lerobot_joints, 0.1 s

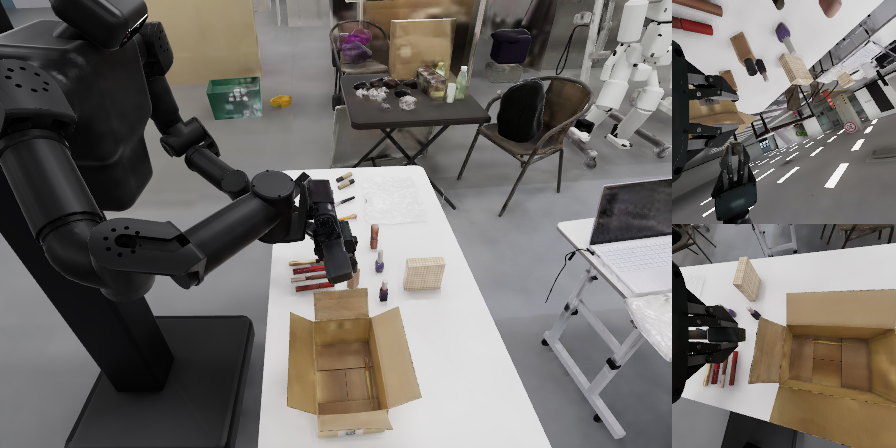R joints -55 -44 67 -102 -164 -42 -68, 512 -183 223, 22 17 -96, -96 -14 -25, 20. L joints -4 17 -41 -91 78 -4 2, 462 -37 177, 80 -59 -15, -14 -42 90, 34. Camera 492 -793 860, 0 77 -64, 100 -1 0
{"right_j1.pos": -55.4, "right_j2.pos": -44.3, "right_j3.pos": 67.3, "right_j4.pos": -102.1, "right_j5.pos": -163.9, "right_j6.pos": -41.8, "right_j7.pos": -68.2, "right_grip.pos": 19, "left_j1.pos": -4.0, "left_j2.pos": 16.9, "left_j3.pos": -41.1, "left_j4.pos": -91.4, "left_j5.pos": 77.8, "left_j6.pos": -4.1, "left_j7.pos": 1.6, "left_grip.pos": 32}

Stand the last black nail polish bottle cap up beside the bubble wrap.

{"right_j1.pos": -49.4, "right_j2.pos": -41.6, "right_j3.pos": 63.2, "right_j4.pos": -102.1, "right_j5.pos": -160.2, "right_j6.pos": -39.1, "right_j7.pos": -64.1, "right_grip.pos": 0, "left_j1.pos": -3.9, "left_j2.pos": 16.9, "left_j3.pos": -41.0, "left_j4.pos": -91.4, "left_j5.pos": 77.8, "left_j6.pos": -4.2, "left_j7.pos": 1.5, "left_grip.pos": 32}
